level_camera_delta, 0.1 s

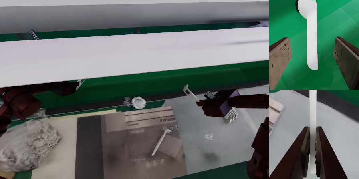R 366 563 216, -30 91 29, 78 6 62, 5. L -273 602 330, 28 77 58, 90 0 -43, 45. Base. Head -10 64. Camera 655, 7 89 44, 100 -8 0

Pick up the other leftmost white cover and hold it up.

R436494496502481503495 L500500500500500500499 B500500500
